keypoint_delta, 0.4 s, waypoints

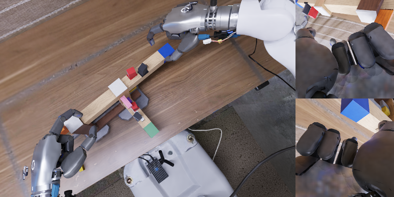R 42 527 262, -42 85 -32, 63 2 -78, 55, tips -28 -131 240, -25 -193 239, -4 -138 138, 19 -142 130, 32 -145 124. L -152 467 38, 57 53 63, -74 1 67, 37, tips -50 144 230, -48 188 230, -18 138 131, 4 142 127, 22 144 123. Camera 768, 0 98 21, 100 0 0

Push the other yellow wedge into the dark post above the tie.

R500500500497500503503500496i500500500 L437498384455487524477490540i500500500l500500500
